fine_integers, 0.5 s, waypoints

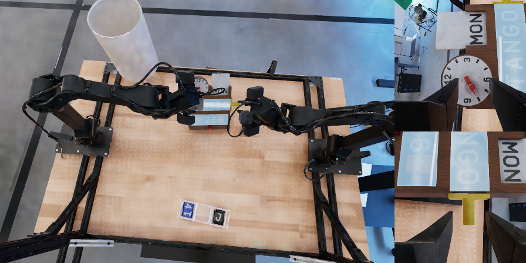R 149 -110 129, 56 57 -60, 70 7 71, 31. L 156 61 195, 65 -45 -61, -70 -6 -71, 31. Camera -241 29 905, 34 2 -94, 7 -100 0
14934,-11003,12875,15665,21946,13231,3097,15569,6057,19510,-17276,19883,-12639,3058

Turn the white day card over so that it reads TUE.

15009,-11140,13031,16044,21845,13548,3156,15135,5992,20051,-17242,19988,-12801,3156
